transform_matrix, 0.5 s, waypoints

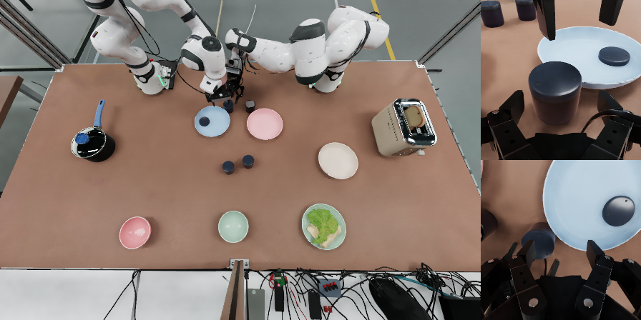R 199 -91 101, -2 -1 -100, 23 -97 1, 73. L 148 -56 43, 89 -24 -39, -26 -97 1, 81. Camera 822 24 940, -33 -1 -94, 0 100 -1
right matrix: 0.973 0.230 -0.015 0.199 0.230 -0.973 -0.014 -0.091 -0.018 0.010 -1.000 0.101; gripper: 0.073
left matrix: 0.382 -0.259 0.887 0.148 -0.089 -0.966 -0.244 -0.056 0.920 0.014 -0.392 0.043; gripper: 0.081

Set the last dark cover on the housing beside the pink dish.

right matrix: 0.614 0.789 -0.021 0.228 0.789 -0.615 -0.018 -0.147 -0.027 -0.005 -1.000 0.098; gripper: 0.072
left matrix: 0.369 -0.102 0.924 0.113 -0.041 -0.995 -0.093 0.021 0.929 -0.004 -0.371 0.084
